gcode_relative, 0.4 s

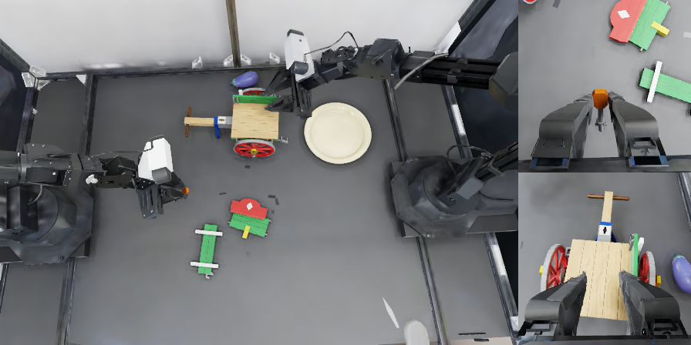R 223 -71 156, 1 80 -60, 100 -1 1, 32. L 36 136 95, 0 -60 -80, -98 -16 12, 15. Camera -162 -30 810, 31 -1 -95, -6 -100 -1

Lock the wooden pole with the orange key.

T1 G91 G1 X0.1 Y0.0 Z0.7 A0.1 B-0.3 C-0.3 S33.3
T2 G91 G1 X35.7 Y-20.3 Z14.3 A-10.1 B-2.9 C12.5 S0.0
